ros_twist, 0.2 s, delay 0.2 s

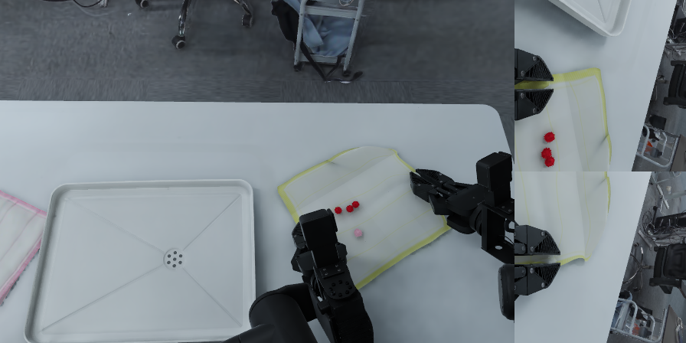R 544 -323 23, 73 39 -56, 47 -88 -1, 11. L 435 -92 23, 76 12 -64, 27 -96 13, 11. Camera 152 -3 784, 47 0 -88, 0 -100 0

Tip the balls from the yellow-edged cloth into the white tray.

right_twist: {linear: {x: -0.034, y: 0.041, z: 0.120}, angular: {x: 0.00, y: 0.03, z: -0.17}}
right_gripper: {position: 0.000}
left_twist: {linear: {x: 0.015, y: 0.017, z: 0.119}, angular: {x: 0.05, y: 0.03, z: -0.11}}
left_gripper: {position: 0.000}
